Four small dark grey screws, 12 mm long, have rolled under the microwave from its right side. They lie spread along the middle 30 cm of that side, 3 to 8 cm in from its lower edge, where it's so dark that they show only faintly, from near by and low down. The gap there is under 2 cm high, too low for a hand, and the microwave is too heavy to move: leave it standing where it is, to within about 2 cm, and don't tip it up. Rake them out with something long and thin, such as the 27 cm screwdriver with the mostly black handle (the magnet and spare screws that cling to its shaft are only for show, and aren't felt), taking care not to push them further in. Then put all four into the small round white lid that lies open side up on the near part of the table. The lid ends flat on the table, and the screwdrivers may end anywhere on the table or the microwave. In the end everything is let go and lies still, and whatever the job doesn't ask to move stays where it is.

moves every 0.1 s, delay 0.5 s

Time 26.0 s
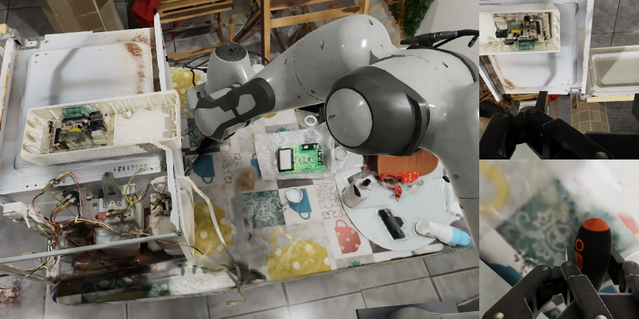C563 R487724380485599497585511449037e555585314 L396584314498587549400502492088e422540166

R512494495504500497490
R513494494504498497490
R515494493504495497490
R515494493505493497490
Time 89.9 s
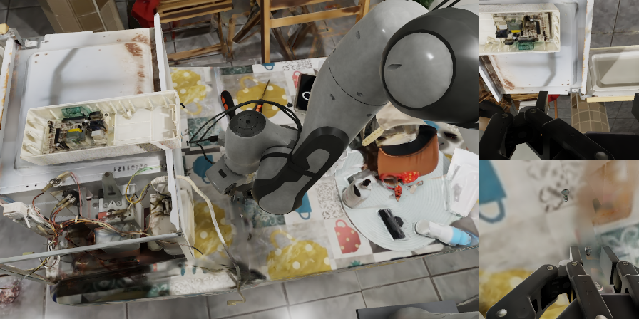C563 R508725331499600492598500483028e565565313 L396584314498587549400502492088e422540166

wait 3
R501498500501500500472
R501498500500500500472
R501498499500500500475
R501498499500500500484
R501498499500500500493
R501498499500500500495
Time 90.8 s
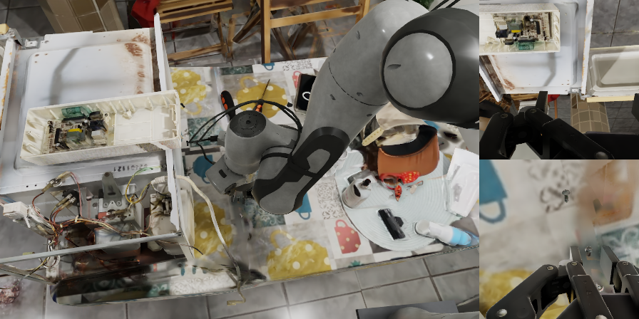C563 R508725331499600493599500483027e565565313 L396584314498587549400502492088e422540166

R501498499500500500495
R501498499500500500495
R501498499
R501498499
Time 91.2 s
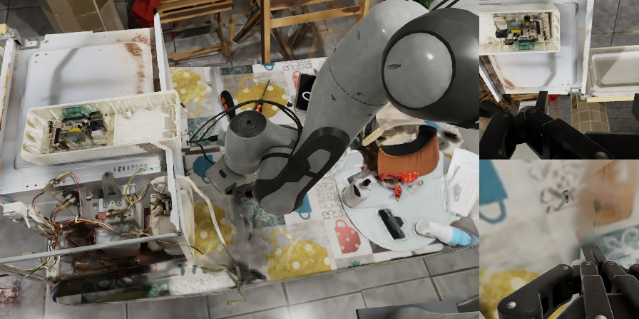C563 R508725332498600493599500483006e565565313 L396584314498587549400502492088e422540166

hold
hold
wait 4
R500492500
R500482500
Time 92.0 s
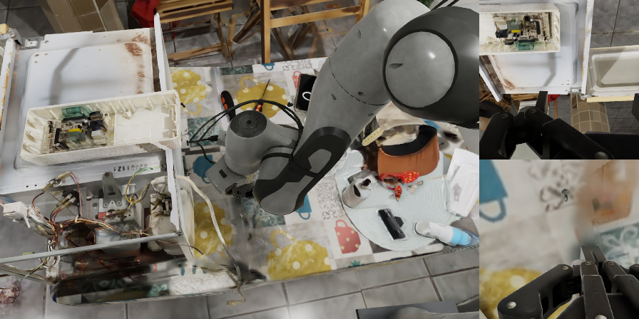C563 R509725331498600493599500483006e565564313 L396584314498587549400502492088e422540166

R507466501500502500495
R514452500500505500495
R529459500500509499495
R542471499500512498495
R547484497500513498495
R548494496500514499495
R548498498501515499495
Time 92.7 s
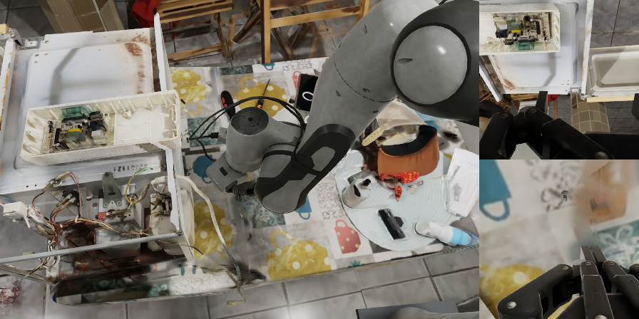C563 R509720332498600494598501482006e567561312 L396584314498587549400502492088e422540166

R545499499501514499495
R544499501502514499495
R544498502503514499495
R541498503503513499495
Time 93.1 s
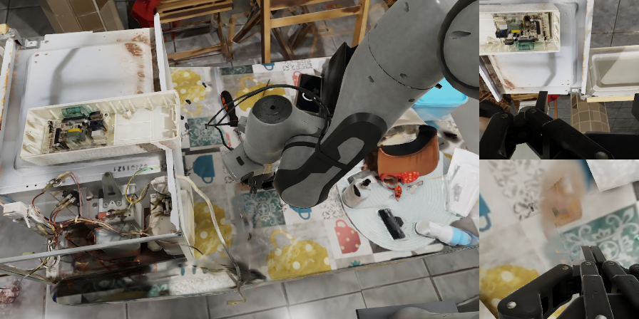C563 R520712334498600496596500471006e572552309 L396584314498587549400502492088e422540166

R528498502502509499495
R521503501501506499495
R516507501501505499495
R515511502501504499495
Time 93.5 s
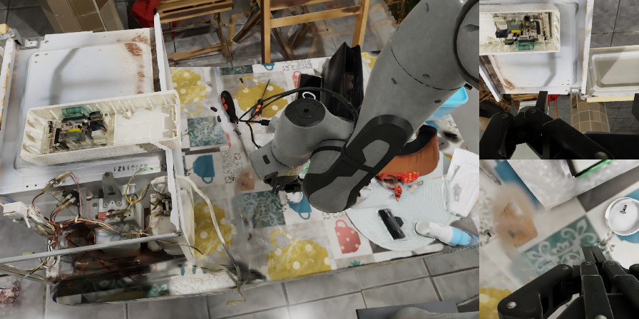C563 R535713334498600497590500457006e575549307 L396584314498587549400502492088e422540166

R513512502501504499495
R509513501501503499495
R504516500
R500517500
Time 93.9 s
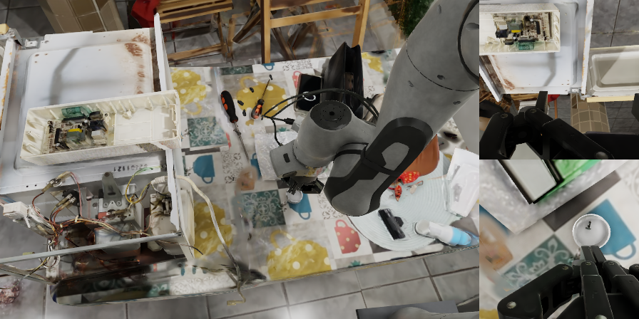C563 R545713334498600499585501447006e576547307 L396584314498587549400502492088e422540166

R498519500
R498519502
R498520504
R498519506
